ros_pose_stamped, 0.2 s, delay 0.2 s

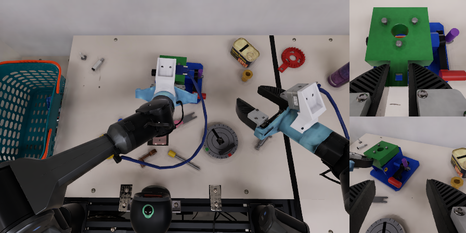R 309 -217 193, 70 55 -44, 52 -83 -20, 68. L 378 -3 109, 64 -6 -76, -9 -100 0, 22. Camera 109 -27 685, 29 1 -96, 1 -100 -1
right_pose: {position: {x: 0.3088, y: -0.2167, z: 0.1927}, orientation: {x: -0.829, y: -0.186, z: -0.475, w: 0.228}}
right_gripper: {position: 0.0677}
left_pose: {position: {x: 0.3778, y: -0.0032, z: 0.1085}, orientation: {x: 0.938, y: -0.045, z: 0.344, w: 0.015}}
left_gripper: {position: 0.0220}

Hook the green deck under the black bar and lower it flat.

right_pose: {position: {x: 0.3087, y: -0.2168, z: 0.1926}, orientation: {x: -0.830, y: -0.186, z: -0.475, w: 0.228}}
right_gripper: {position: 0.0686}
left_pose: {position: {x: 0.3712, y: -0.0030, z: 0.0988}, orientation: {x: 0.921, y: -0.047, z: 0.387, w: 0.018}}
left_gripper: {position: 0.0000}
